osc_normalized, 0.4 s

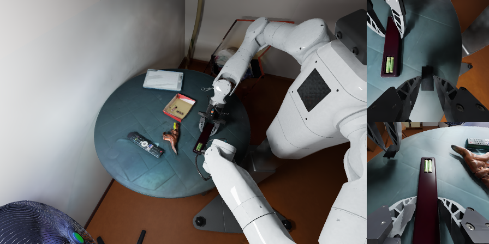R 296 -114 13, 25 54 -80, 91 -40 1, 47. L 257 57 43, -16 -33 -93, -90 43 0, 27. Camera 398 336 753, 3 -57 -82, -100 -5 0

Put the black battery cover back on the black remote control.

[0.000, 0.000, 0.000, 0.000, 0.000, 0.000, 0.07, 0.369, -0.366, -0.005, -0.001, 0.006, 0.051, 0.58]
